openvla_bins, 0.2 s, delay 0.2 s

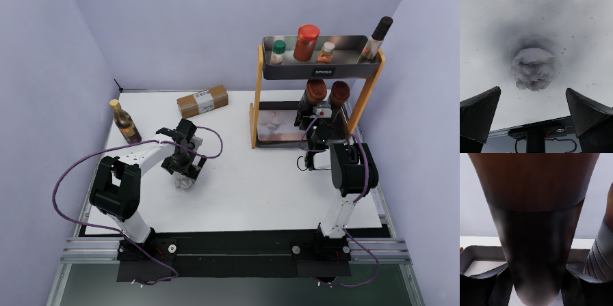R 311 -174 1036, -3 -92 40, 100 -2 2, 54. L -180 86 988, 6 39 92, 92 34 -20, 95. Camera 949, 0 -51 -86

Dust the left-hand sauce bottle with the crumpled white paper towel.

127 125 136 122 129 129 40 128 128 128 127 128 127 254
